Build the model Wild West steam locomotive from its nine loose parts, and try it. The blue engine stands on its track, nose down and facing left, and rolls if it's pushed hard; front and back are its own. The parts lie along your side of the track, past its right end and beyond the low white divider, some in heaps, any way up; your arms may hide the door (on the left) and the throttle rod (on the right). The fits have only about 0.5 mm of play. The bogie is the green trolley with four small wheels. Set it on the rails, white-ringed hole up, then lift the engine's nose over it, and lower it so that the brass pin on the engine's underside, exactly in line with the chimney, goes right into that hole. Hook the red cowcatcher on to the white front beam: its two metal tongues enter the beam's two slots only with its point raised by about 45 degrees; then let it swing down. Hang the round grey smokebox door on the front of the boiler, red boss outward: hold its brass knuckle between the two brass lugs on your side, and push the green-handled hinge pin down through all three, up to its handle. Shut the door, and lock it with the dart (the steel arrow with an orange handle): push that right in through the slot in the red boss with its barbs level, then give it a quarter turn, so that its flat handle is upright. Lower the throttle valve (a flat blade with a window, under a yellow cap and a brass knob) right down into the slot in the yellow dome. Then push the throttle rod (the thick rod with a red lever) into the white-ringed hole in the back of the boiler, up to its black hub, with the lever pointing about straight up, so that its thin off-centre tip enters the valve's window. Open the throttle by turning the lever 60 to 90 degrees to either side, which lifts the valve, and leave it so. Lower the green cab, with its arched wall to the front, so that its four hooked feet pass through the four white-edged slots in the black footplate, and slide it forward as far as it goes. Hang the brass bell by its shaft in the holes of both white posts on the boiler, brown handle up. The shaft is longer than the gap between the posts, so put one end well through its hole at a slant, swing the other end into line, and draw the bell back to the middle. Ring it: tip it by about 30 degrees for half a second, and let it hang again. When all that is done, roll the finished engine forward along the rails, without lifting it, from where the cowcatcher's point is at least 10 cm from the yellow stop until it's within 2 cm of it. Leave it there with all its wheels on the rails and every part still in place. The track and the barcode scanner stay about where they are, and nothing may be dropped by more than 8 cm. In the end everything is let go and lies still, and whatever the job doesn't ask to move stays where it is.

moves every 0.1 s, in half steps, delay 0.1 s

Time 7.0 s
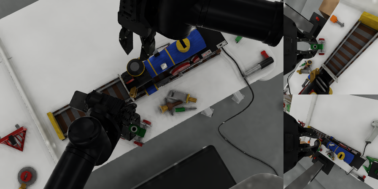C578 R495718323495597477583491444037e576647303 L493765279524597490537501593026e451672208

R498508474516518491526 L469460503502478501490
R497510471516518491520 L458484507502466501490
R497510471518518492513e485484508 L456494501499462502490e477496476
R497510471518518492505e477478508 L462490507502462501490e478494481
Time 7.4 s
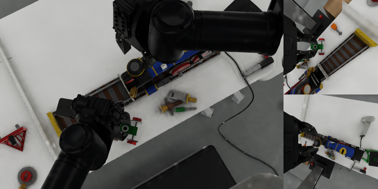C578 R495720318499599489572493431062e574647302 L485760279524597495516501599026e447672203

R500502491513508493500 L471480516504464502490
R498500495 L480476521502462501490
L486478534501462498490
Re501480510 L490482544502462496490
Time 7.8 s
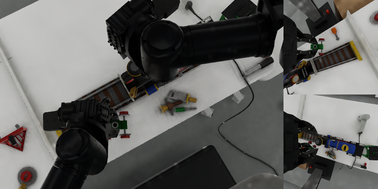C578 R495721316502600495570495428063e572644303 L480757283523597503488500599026e447672202

Re500478512 L486494559502464496490
R502496508 L485504560501470498490e519492545
L486502551501476498490e511486542
R502504496 L482500545502482501490
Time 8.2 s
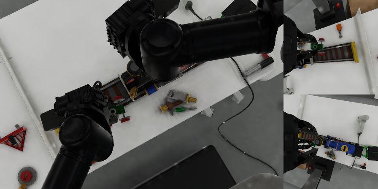C578 R495720317501600495570496429063e572643304 L477757294523597509466500594026e451672208

L489502537500486500490
L493500533501488498490
L492500527501490498490
L493500521501492498490
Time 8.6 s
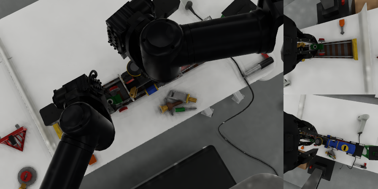C578 R495721316502600495570495428063e572642304 L475758300523597511457500591026e454671213

L494498519501494498490
L496498520500494500490e498488520
L496498520500494500490e497486519
L494496519502496501490
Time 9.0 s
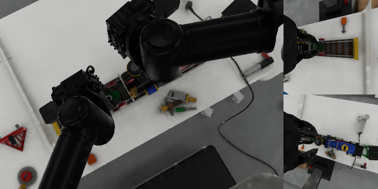C578 R495721316502600495570495428063e572642304 L475759303522597512453500588026e455670216

L495498513
L501496507
L501494507
L501494507
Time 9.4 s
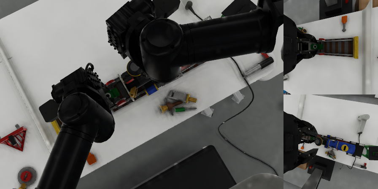C578 R495721316502600495570495428063e572642304 L474759304522597512452500588026e455669217

L502494505
L502494505
L500496504
L501498503
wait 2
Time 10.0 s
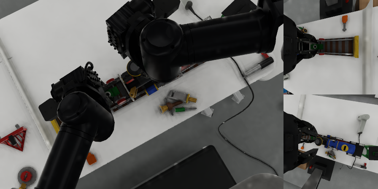C578 R495721316502600495570495428063e572642304 L474758305522597513452499588026e455669218

hold
L500506500500498500490
L500512500
L501512498
L500514496
L501516498
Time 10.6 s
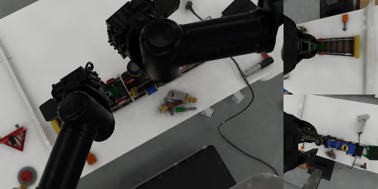C578 R495721316502600495570495428063e572642304 L474760305522597513452499588026e456669218

L500512496
L500512496
L499514497e497494505
L499512497e496494507
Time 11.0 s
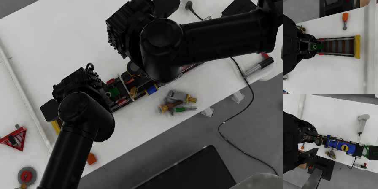C578 R495721316502600495570495428063e572642304 L475763305523596513451500587026e457669218

L494504499
L495502497
L496502498
L496502498
L496502498
L496500498
hold
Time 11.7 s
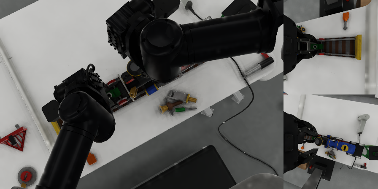C578 R495721316502600495570495428063e572642304 L475763305522597513452499588026e456668219

hold
hold
hold
L500500500500500500514
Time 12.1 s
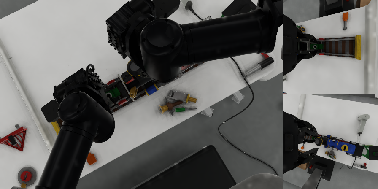C578 R495721316502600495570495428063e572642304 L474763305522597513452499587026e456668219

L500500500500500500509
L500500500500500500507
hold
hold
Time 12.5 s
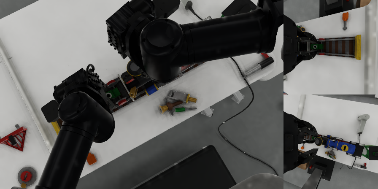C578 R495721316502600495570495428063e572642304 L474763305522597513452499587034e456668218

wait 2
L495482497
L491464495
L507452492504500500500
L526448487509502500500
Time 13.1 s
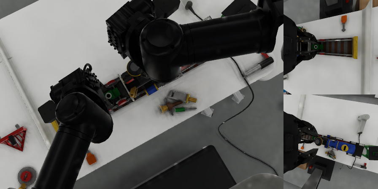C578 R495721316502600495570495428063e572642304 L473757304521597514451498587034e453669215

L551456478514504499500
L560464473516504500500
L563470473514502499500
L564478474519502499500
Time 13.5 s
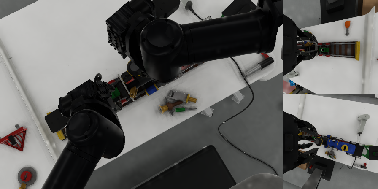C578 R495721316502600495570495428063e572642304 L482748300521595524452488587034e451672207

L568486471521504500500
L569492465516504500500
R499520502 L568496467520504502500
R499536502497500501500 L565500465521504503500
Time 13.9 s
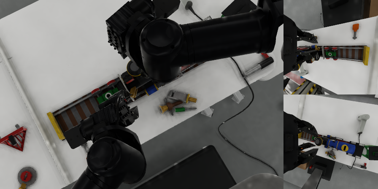C578 R495722317501600496569496428063e572643304 L494745296519590540454473584034e453677197

R502542496 L562506461516504500500
R500526496 L541506475508502498500
R498516495 L529504477507500499500
R497514496 L523500478511500501500
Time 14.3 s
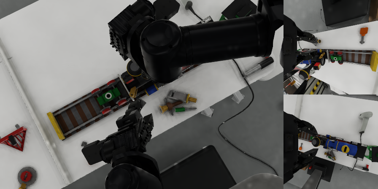C578 R495727317501600494569495428063e572645303 L502745291518586548455464582034e456680189

R499514497 L529506472509502500500
R498512495 L522504480506502501500
R498510495 L520502484504502500500
R497508496 L516502488504500500500e515508476
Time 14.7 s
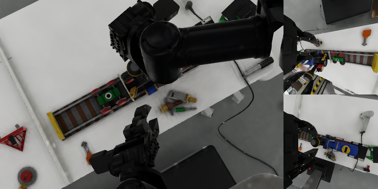C578 R495729317501600494569495428063e571646302 L507745288518583553456459580034e458682184

R499508497 L514504487504500500500e515506476
R498508495 L517504486503500499500
R498510495 L516500488504502500500
R497508496 L510502490
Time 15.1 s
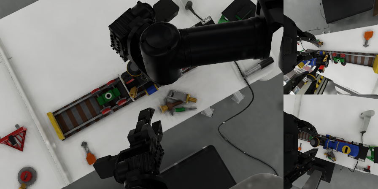C578 R495731317501600494569495428063e571646302 L509745286518581556457455578034e459682180

R499504497500500500460 L506502494
R499502497500500500460
R500502496500500500460
R499502497499500502460
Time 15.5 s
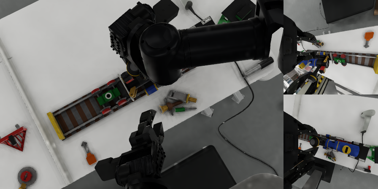C578 R495731317501600494569495428049e571647302 L509745285518581556457455579034e459682180

R499502497499500502460
R499502497500500500460
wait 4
R506490501495498509490
R515480506490498518490
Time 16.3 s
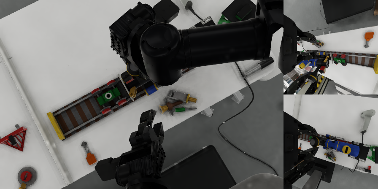C578 R495731316499600493570496429049e575647302 L509745285518581556457456579034e459683179

R524468515488502523490
R524464518487502525490
R517460514487500525490e569520485
R510454510487500525490e559526480
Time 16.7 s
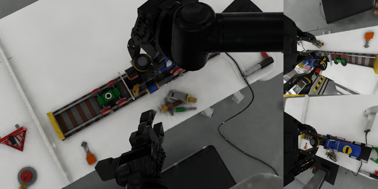C578 R501725319483597484570500429049e588648302 L509745285518581556457456579034e459683179

R485452494487502525490
R466452486488502523490
R450464475494498515490
R447478476499498506490e463532484
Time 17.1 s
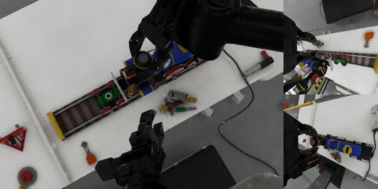C578 R497719317471593477569503427049e592652299 L509745285518581556457456579034e459683179

R443484471e453534481
R438484471499500506490
R464484487
R469486490
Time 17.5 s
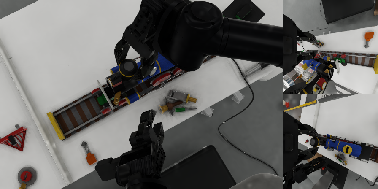C578 R488719311471593476569503428049e585656297 L509745285518581556457456579034e459683179

R465486490
R460484485
R473484492
R479486497
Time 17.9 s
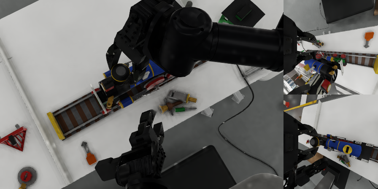C578 R484719309471593476569503428049e581657296 L509745285518581556457456579034e459683179

R479486497
R475486496
R475484496
R477484497
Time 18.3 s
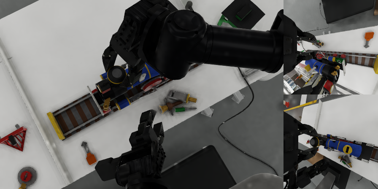C578 R481720307471593476569503428049e579657296 L509745285518581556457456579034e459683179

R477484497
R477484497
R482484499
R487484502
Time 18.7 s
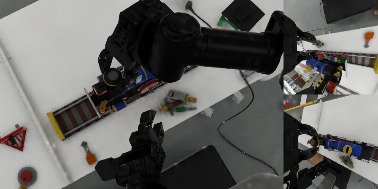C578 R479720306471593476569503428049e577657296 L509745285518581556457456579034e459683179

R491484504
R491484504
R491486504
R492488502
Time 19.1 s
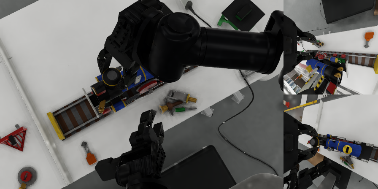C578 R478719306470592476569504428049e577657296 L509745285518581556457456579034e459683179

R495492502
R496496503
R499498502
R499498502
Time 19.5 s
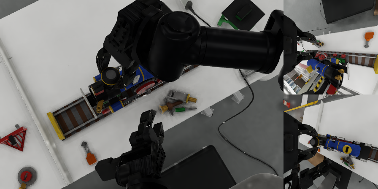C578 R478718306470592476569504428049e576657296 L509745285518581556457456579034e459683179

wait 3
R496504500502500496490
R494510499503500495490
R495508497
R496510498503500495490
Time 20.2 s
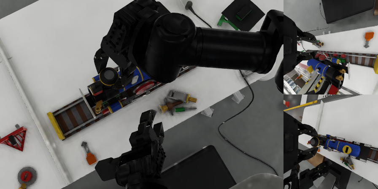C578 R477718306471593477570504428049e574657296 L509745285518581556457456579034e459683179

R496514498504500493490
R499512497503500495490
R502508501
R504506502
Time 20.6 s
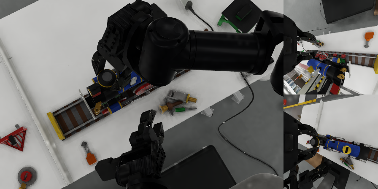C578 R476719306474594479570503429049e572656296 L509745285518581556457456579034e459683179

R504506502
R504506502
R504506502
R504506502
R504504502
R504504502
hold
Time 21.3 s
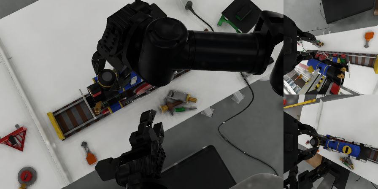C578 R476720306474594479570503429049e572656296 L509745285518581556457456579034e459683179

hold
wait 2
R499504497499500497490
R497506496500500496490
R494506494502500496490
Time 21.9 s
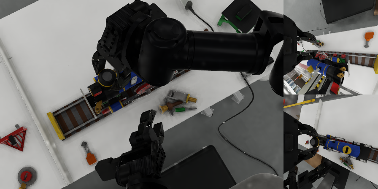C578 R476721306475595480570503428049e571656296 L509745285518581556457456579034e459683179

R493508492503500495490
R491508491503500495490
R492508493503500495490
R492508493501500494490e481486506
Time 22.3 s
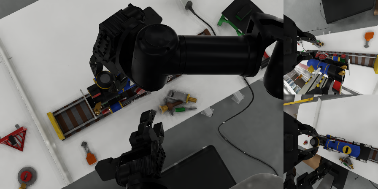C578 R474723305478596482570502428049e567655296 L509745285518581556457456579034e459683179

R494510494501500494490e480484507
R496510495503500495490
R497512494503500495490
R498508495
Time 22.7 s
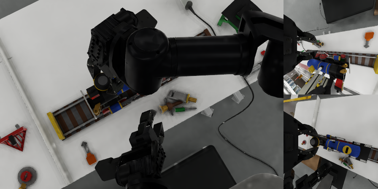C578 R473725304482597484570501428049e564654296 L509745285518581556457456579034e459683179

R501504498
R501504498
R501504498
R501504498
R502504496
R502504496
R501504498
R501504498499500497514
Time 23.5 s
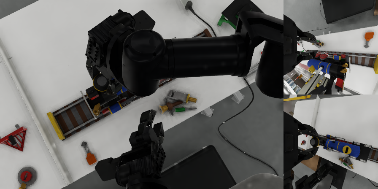C578 R473725304482597484570501428049e563654296 L509745285518581556457456579034e459683179

R501504498499500497510
R504504497500500500508
R505502496
R505502496
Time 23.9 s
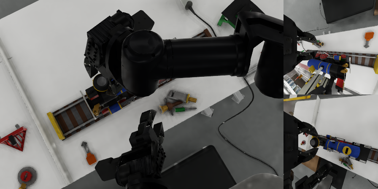C578 R472725304482597485570501428058e563653296 L509745285518581556457456579034e459682180

hold
hold
R505480503 L495482502502512508500
R508458507 L488464505508526515500
R510446510505490507500 L481454510510532519500
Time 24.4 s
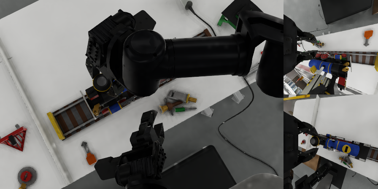C578 R474721304483597484570500428058e566653297 L509742285519581556467452581034e455681181

R514448508508478514500 L482456508507530520500
R528468504510472515500 L484454509507530520500
R534484500514470517500 L484454509507532520500
R550510495515470515500 L482456508507530520500
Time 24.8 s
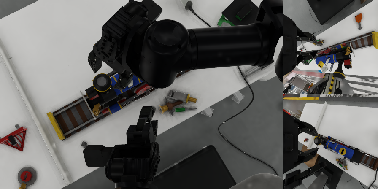C578 R478714306475596488581513443058e577651300 L506733286521581555493445583034e445675185

R563528493516472513500 L484458509507526517500
R550526491512482507500 L487470507505518512500e477482504
R550528488511482506493 L485472508505518512500e479482500
R553532490513476509493 L483472507504522514500
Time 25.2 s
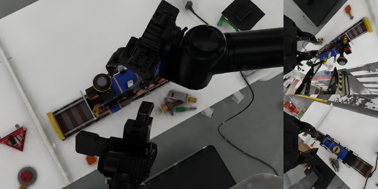C578 R488718305469595493588526459057e593651299 L505727287522581554513442581034e438670187

R560536494511482506494 L481472510507518513500
R556534489511480508492 L480474512507518513500
R559534489515476510494 L480476507506522515500
R559534489511482506495 L478476511504518514500
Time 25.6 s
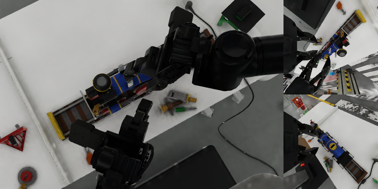C578 R500725305463593498590535476048e608648297 L502721289523581555531441575034e432665188

R557534488511482506493 L477480513504518514500
R559534491514478508494 L474480513506522515500
R559534489511480506495 L470484513507518513500
R557534488512480507493 L468486517507518513500
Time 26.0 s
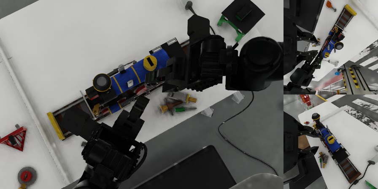C578 R511731304458591501590542493042e620643293 L498717290524581554546442567034e427659190

R560536490513478509494 L468488517506522515500
R560534487509482505495 L467488519507518513500
R561534492511482506492 L464490519507518513510
R561536492513478509494 L463494518506520515510
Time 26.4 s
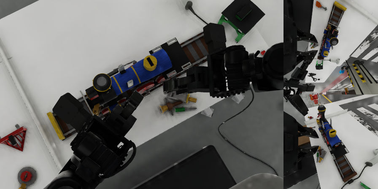C578 R520737303450587503586549511035e628638290 L494715293526581553561444556036e423653191

R561538492511482504500 L462494520507516513508
R559536489511482504500 L463494521507518513524
R560536490513478509500 L460494519506522515522
R558536490511482506500 L462492520505518512517
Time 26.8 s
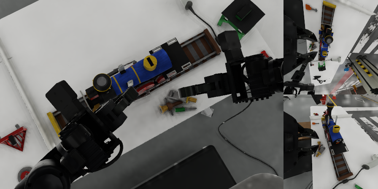C578 R532744302444583504580552530032e634634287 L488714296527581553574448542057e420648192

R557536492513480505500 L461494522508520515507e493484508
R555538491519474511500 L459494521508526518500e494482511
R560544494523476508500 L458492523508526518500
R553540490521476507500 L460492524510528519500
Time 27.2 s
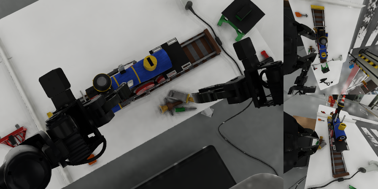C578 R542751301438578506569551551031e637633284 L481714299527581552586456525064e419643194

R537534491523476508500 L470496518511530517500
R530532496526476507500 L472498514511528517500
R514528492525476509500 L476500510508528518500
R506526497527478510500 L482502508508530518500
